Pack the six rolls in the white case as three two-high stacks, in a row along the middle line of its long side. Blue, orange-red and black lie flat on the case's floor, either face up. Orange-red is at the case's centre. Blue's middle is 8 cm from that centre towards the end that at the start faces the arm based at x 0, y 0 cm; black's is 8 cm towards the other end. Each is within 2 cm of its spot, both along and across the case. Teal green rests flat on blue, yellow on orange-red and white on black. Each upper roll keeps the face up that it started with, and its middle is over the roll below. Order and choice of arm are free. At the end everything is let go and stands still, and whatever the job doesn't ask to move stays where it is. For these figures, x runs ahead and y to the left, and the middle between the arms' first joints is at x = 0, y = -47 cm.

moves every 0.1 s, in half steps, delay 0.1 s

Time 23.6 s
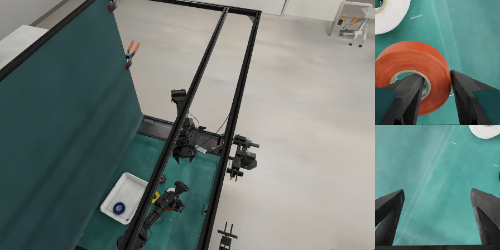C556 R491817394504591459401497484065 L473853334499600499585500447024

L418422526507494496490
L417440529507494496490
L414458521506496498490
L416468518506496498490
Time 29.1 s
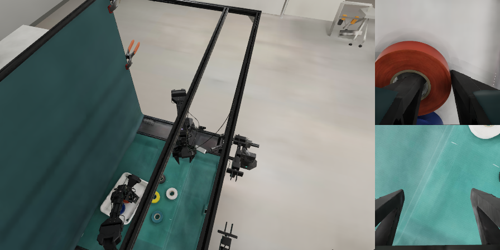C556 R491817394504591459401497484065 L400869351500600500590500456024

L495484504504500501510
L495484504
L494460508506498500500
L494440514509500501500
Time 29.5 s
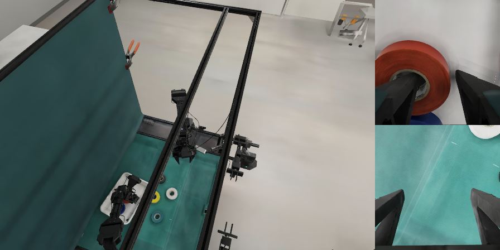C556 R491817394504591459401497484065 L400869350500600500590500456035

L494404514509498501500
L495374516511496501500
L516358512510492499500
L540354508508488499500
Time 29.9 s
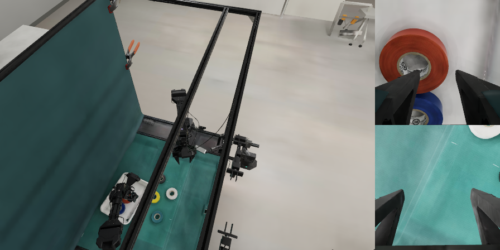C556 R491817394504591459401497484065 L400858351500600500590500457035

L565386507506488500505
L584420507506492500505
L590444505506494500500
L565456507508496499500
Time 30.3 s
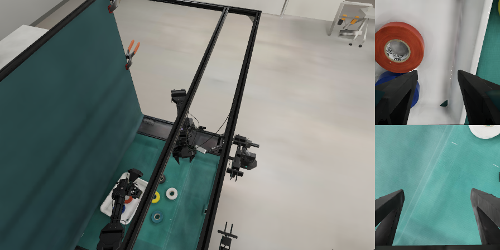C556 R491817394504591459401497484065 L410846350500600499593500464039

L559460508508496499500
L565464507508492499500
L582466508508490499500
L569470505508496499500
